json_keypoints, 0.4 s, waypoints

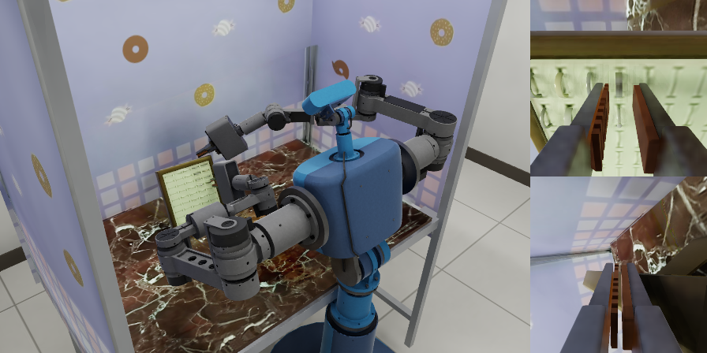R 576 104 231, 47 74 -49, -27 -41 -87, 2. L 483 115 165, 87 -5 -49, -48 7 -87, 13. Camera -654 850 1108, 63 -53 -56, -64 -76 0
{"right": {"points": [520.1, 15.8, 290.0, 579.3, 108.6, 240.9, 573.5, 99.8, 222.0]}, "left": {"points": [378.7, 121.1, 223.0, 475.5, 116.5, 150.3, 491.4, 114.1, 179.2]}}

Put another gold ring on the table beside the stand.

{"right": {"points": [520.9, 16.1, 291.6, 579.4, 109.0, 241.6, 573.2, 99.5, 221.9]}, "left": {"points": [397.3, 121.6, 214.1, 494.5, 117.2, 142.2, 509.7, 114.8, 169.7]}}
